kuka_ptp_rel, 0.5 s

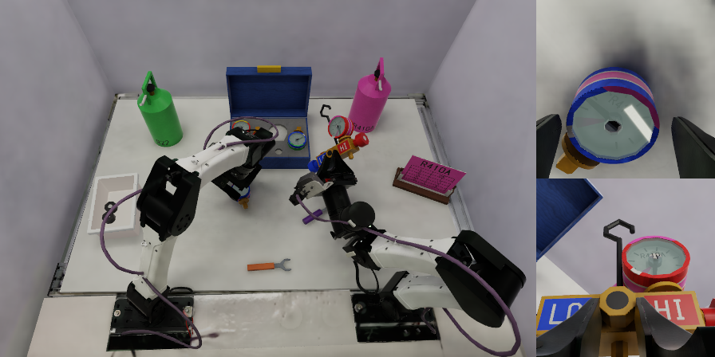R joints 44 72 18 70 30 -61, 314 -148 241, 94 24 23, -3 -63 77, 22. L joints -38 122 97 -65 -24 -94, 350 92 42, 24 33 -91, 84 -54 2, 71. Camera -173 20 939, 52 -1 -85, -2 -100 0

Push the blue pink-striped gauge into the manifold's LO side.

R: GRIP(0.0)
L: PTP_REL {A1 0.03, A2 0.12, A3 0.21, A4 -0.19, A5 0.00, A6 0.02}
L: GRIP(30.6)
